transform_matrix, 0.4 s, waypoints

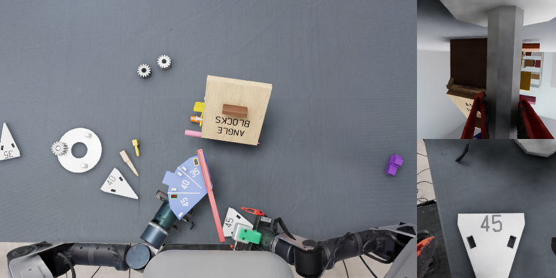R 131 -78 57, 20 61 -76, 95 -32 -1, 98. L 266 68 80, 81 -50 -30, 52 85 -1, 24. Camera 279 0 995, 11 1 -99, -2 -100 -1
right matrix: 0.248 0.948 0.202 0.131 0.723 -0.319 0.612 -0.078 0.644 -0.006 -0.765 0.057; gripper: 0.098
left matrix: -0.267 0.522 0.810 0.266 0.147 0.853 -0.501 0.068 -0.952 -0.015 -0.305 0.080; gripper: 0.024

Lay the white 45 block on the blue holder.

right matrix: 0.248 0.948 0.202 0.141 0.724 -0.320 0.612 -0.048 0.644 -0.005 -0.765 0.012
left matrix: -0.282 0.522 0.805 0.264 0.149 0.852 -0.501 0.068 -0.948 -0.022 -0.318 0.078; gripper: 0.000
